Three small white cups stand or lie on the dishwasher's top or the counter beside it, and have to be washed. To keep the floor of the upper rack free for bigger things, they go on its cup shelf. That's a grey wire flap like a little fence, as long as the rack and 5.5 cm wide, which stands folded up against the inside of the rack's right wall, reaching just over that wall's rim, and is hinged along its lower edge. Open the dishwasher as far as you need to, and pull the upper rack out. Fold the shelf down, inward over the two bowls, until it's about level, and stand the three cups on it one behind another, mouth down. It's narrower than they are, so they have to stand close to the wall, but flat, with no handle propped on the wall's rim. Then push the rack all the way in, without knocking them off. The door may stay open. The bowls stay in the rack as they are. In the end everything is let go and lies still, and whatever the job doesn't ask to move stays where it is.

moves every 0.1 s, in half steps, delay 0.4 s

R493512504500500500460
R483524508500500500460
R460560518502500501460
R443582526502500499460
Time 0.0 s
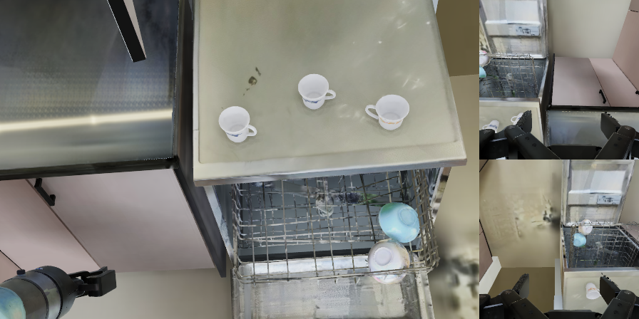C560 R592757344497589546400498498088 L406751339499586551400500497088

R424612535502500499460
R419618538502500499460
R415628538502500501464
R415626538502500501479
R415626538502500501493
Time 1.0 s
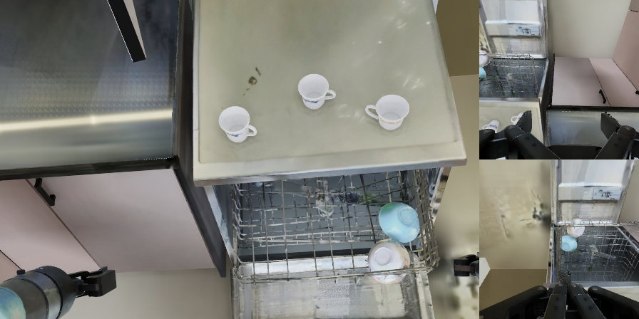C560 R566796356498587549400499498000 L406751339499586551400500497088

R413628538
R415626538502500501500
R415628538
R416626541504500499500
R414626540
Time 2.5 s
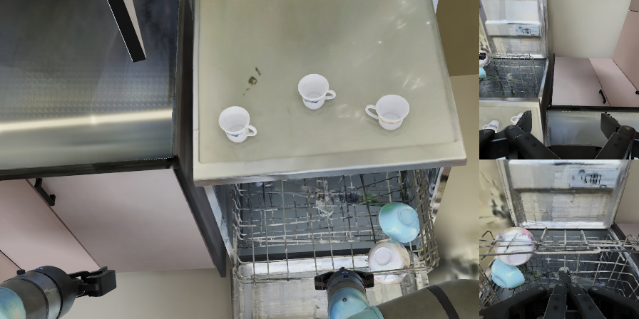C560 R510879382499584555400500498000 L406751339499586551400500497088

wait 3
R500506515 L511506511500504500500
R500512529 L523510521501506498500
R500522554 L556526551502516499500
R500528568 L580536570505524497500
R500536566 L605550594505532497500
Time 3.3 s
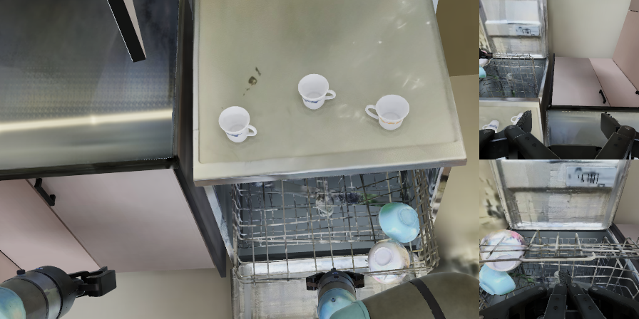C560 R506883384499584555400500498000 L406751339499586551400500497088

R501540554 L609552599505534495500
R500548531496500499500 L616554605505534497500
R501552519 L616554605505534497500
R501546502494498500500 L617554603505534497500
R502536494 L615554603505536495500
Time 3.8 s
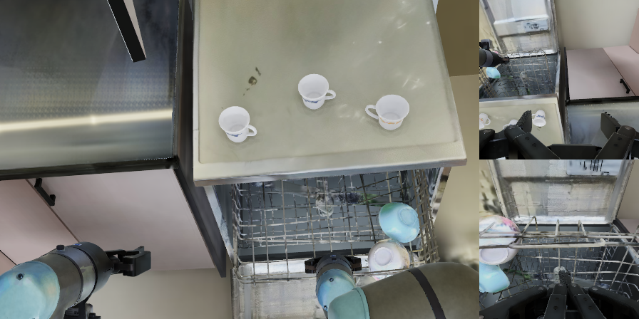C560 R506889396499583555400500498000 L421758353508585553401502512088

R501520482 L617550603505536495500
R501512473 L616550605505534495500
R502506455 L618550606505534495500
R501504444498500499500 L616552605505534495500
R502502411494500500500 L616552605505536495500
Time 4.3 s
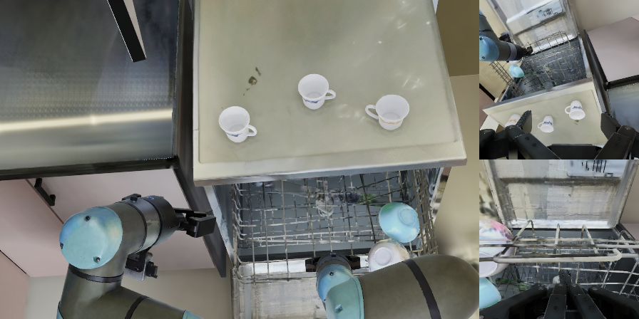C560 R506899398499585552400500497000 L449771378527582551409504541088

R501504384488500499500 L617552603507534496500
R502502366487500501500 L617552603507534496500
R501502369488500499500 L617552603507534498500
R502500382490500499500 L616552605505536497500
R502500397492500500500 L617552603505536495500
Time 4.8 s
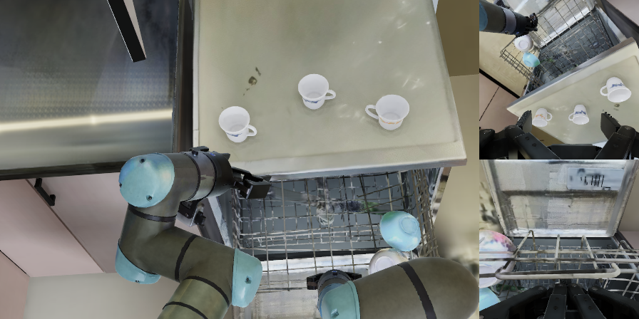C560 R506900386499586551400500498000 L473781400541579546422505562088

R502500419 L617554603505534495500
R502500434 L615556603505534495500
R501500452 L617554603505534497500
R502502457 L615556603505536495500
R504484478 L611552595505532497500
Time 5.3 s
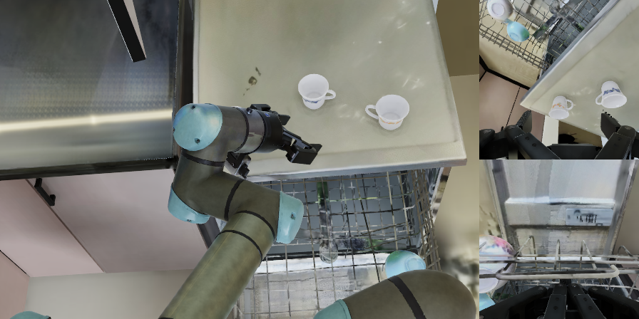C560 R507900359499590543400500498000 L499793423555575537441504581088

R506468493 L602550589505530497500
R513428514 L574536562502522499500
R517404521498500499500 L550526543502516499500
R551410539492500500500 L522514517501506498500
R581438554485500500500 L510506509
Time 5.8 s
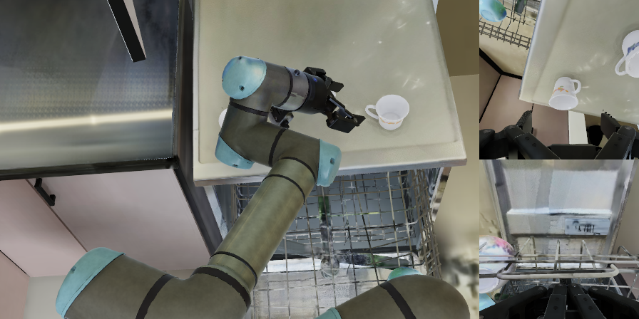C560 R507899350499590543400500498000 L524804446565572524464501593088

R619472571477500500500
R632482578473500499500
R644490586471500500500
R642492585473500501500
R642492585473500501500
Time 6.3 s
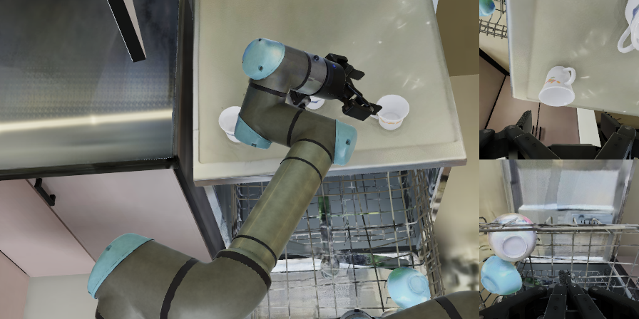C560 R518883358499593537400500498000 L532808453568571520472500596088

R642492585473500499500
R635492581473500499500
R627494575475500499500
R593498553482500499500
R565498537487500501500
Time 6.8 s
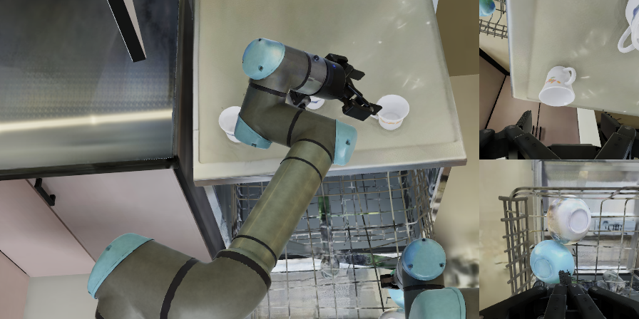C560 R549881376500599516400500498000 L532808453568571520472500596088

R527500514
R512500508
hold
hold
R506514500 L512520493502502501500
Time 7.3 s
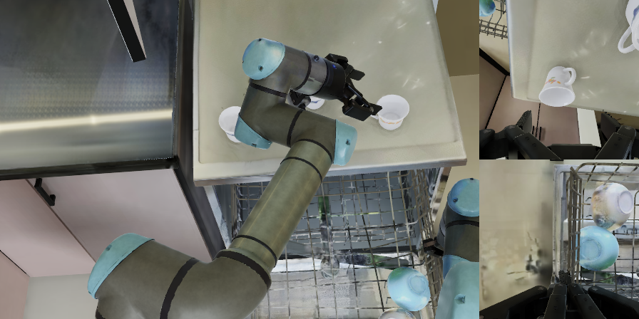C560 R571880389500600500400500498000 L532808453568571519472500596088

R513526497 L525538486
R518542497 L544560490
R516548496 L554568500
R509550498 L554562509
R502546499 L547548511
R490528497 L533532509
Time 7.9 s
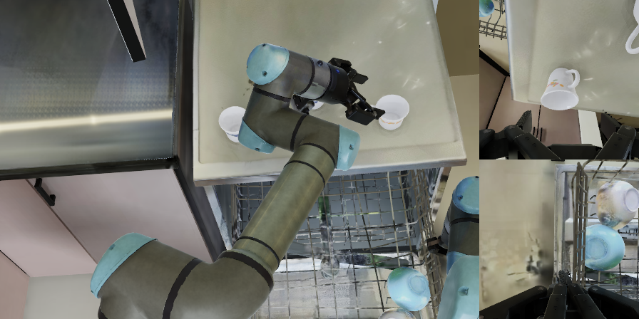C560 R573884389500600500400500498000 L536813452568571520473499596088

R482510499 L525526507
R475494501 L513512504500502500460
R475488499 L508506500500502500460
R471486500 L502500499500502500460
R468488502 L500502500500500500460
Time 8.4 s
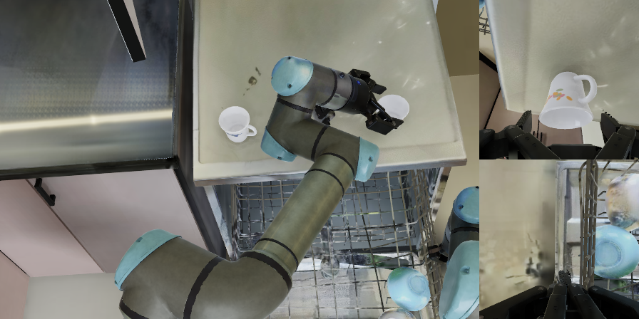C560 R573892389500600500400500498000 L545824454568571519473500596088

R461494499 L500502500500500500460
R460496501 L500502500500500500460
R458502501 L500502500500500500460
R460508501
R465520501
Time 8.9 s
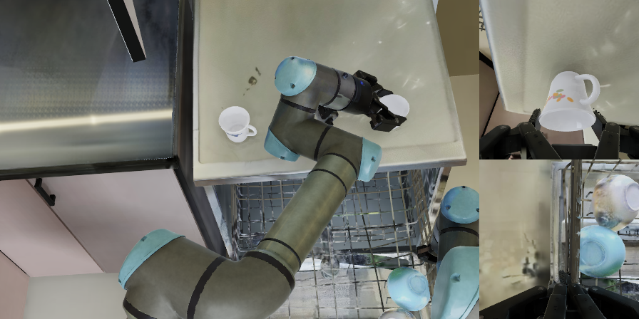C560 R567891389500600500400500498000 L546825454568571519474500597067

R466526501
R471530500
R473528499
R481526501
R485524500
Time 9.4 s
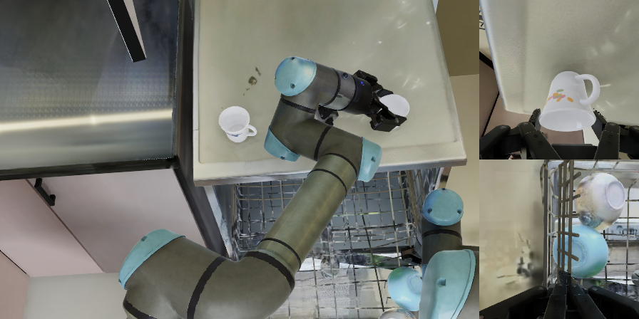C560 R558893389500600500400500498000 L546825454568570519474500597067

R491520502
R494516500
R498508501
hold
hold
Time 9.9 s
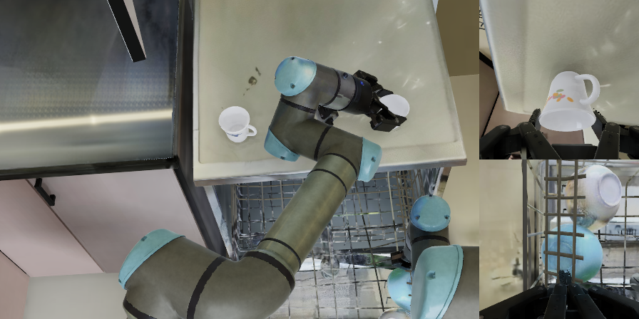C560 R554899389500600500400500498000 L546825454568570519474500597067

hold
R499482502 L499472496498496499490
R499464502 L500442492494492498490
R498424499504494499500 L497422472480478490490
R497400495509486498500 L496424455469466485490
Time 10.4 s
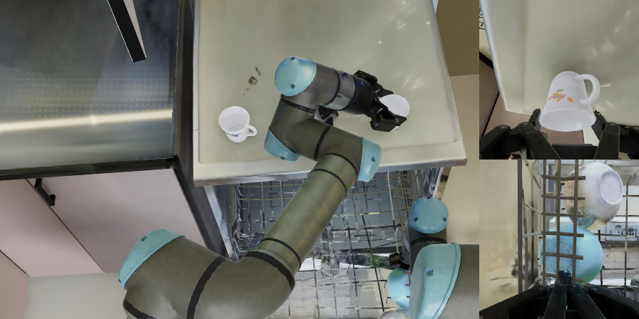C560 R554900388500600500400500498000 L546825454568570519474500597067

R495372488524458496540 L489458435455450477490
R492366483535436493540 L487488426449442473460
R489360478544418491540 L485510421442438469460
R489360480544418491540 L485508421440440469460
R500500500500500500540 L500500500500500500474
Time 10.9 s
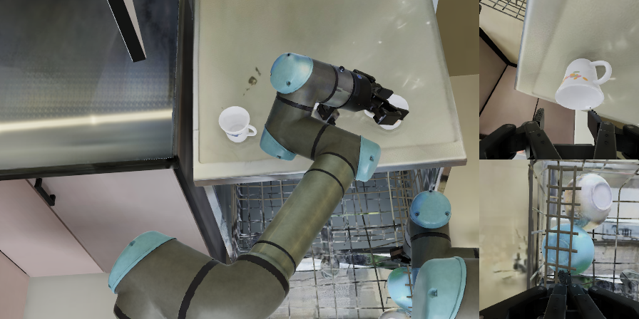C560 R553887388500600504400500492000 L545814449570569520460515590055

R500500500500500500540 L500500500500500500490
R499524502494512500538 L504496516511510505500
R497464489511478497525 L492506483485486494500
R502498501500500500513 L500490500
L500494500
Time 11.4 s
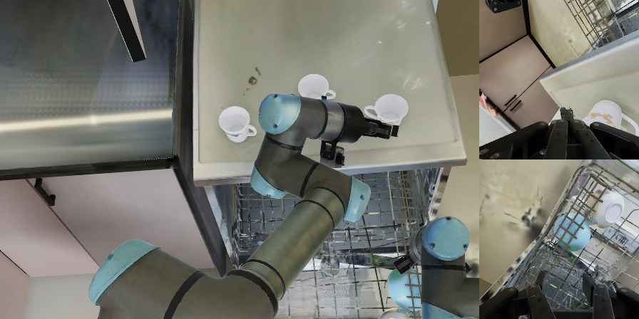C560 R552870387499598521408508461062 L544815439573565522441542569000

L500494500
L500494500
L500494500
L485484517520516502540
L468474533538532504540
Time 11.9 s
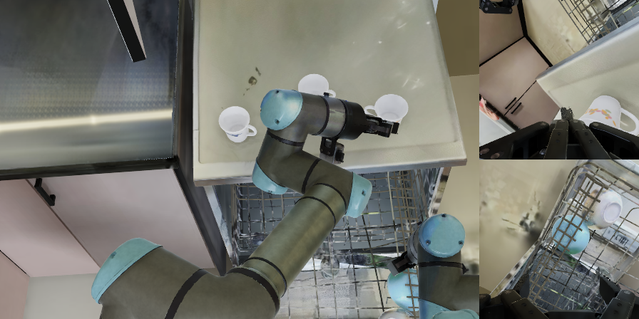C560 R551865385498597525412511453087 L543817437573565522438548562000

L450464553559548506540
L445470557564552508540
L447472556562550507540
L453476551558544508540
L473486530534526505535
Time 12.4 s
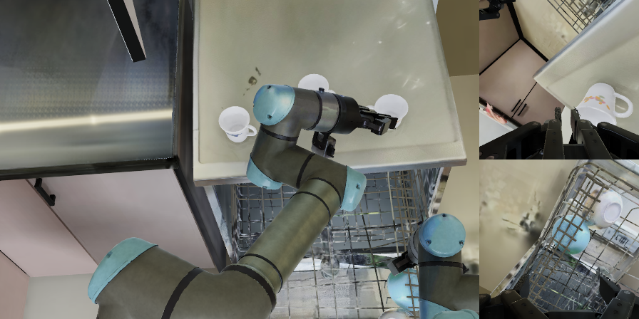C560 R551865385498597526412511453087 L539813440575562523446537576021

L488496513514510502522
L498502499498500499510
hold
hold
hold
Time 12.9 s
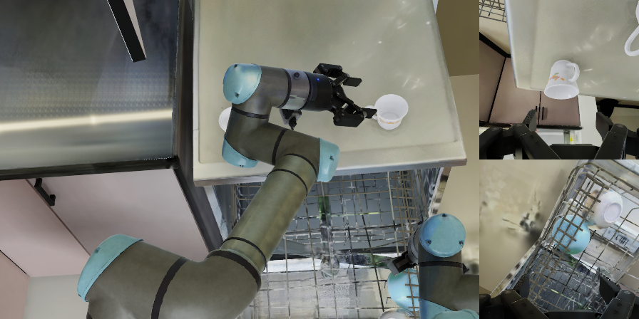C560 R552865385498597526412511453087 L530808451579557523473499596083

hold
L513520504499500512500
L528538506495500526500
L553560511494500529500
L565568514495500524500
L562566515497500512500
L553554513
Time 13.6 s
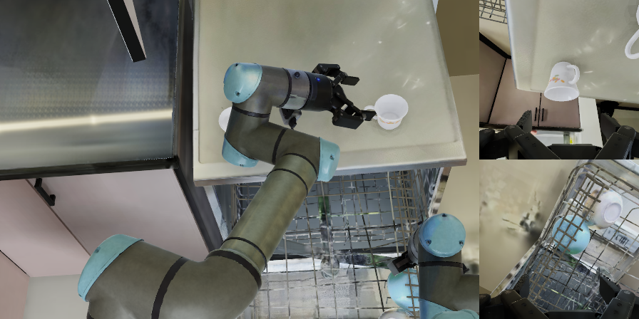C560 R552865385498597526412511453087 L531810451577560522473499596087

L539538509
L531528507
L518514503502500501460
L510506501502500501460
L504500499500500500460
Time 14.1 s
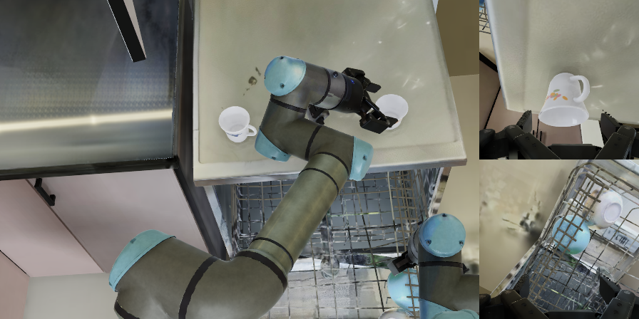C560 R552865385498597526412511453087 L543824454568570520473499596087

L502498499500500500460
L502498499500500500460
L502500501500500500460
L502498499500500500460
hold
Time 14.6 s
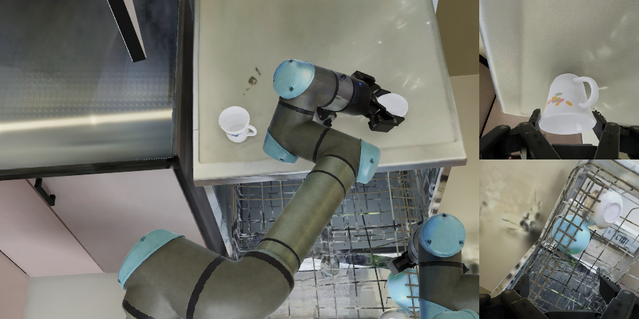C560 R552865385498597526412511453087 L545826455568570520473498596067

hold
hold
R500486500504490501500 L502468494506506502490
R498470499508480502500 L503436490510510501490
R497432495519454505500 L499420475531524502490
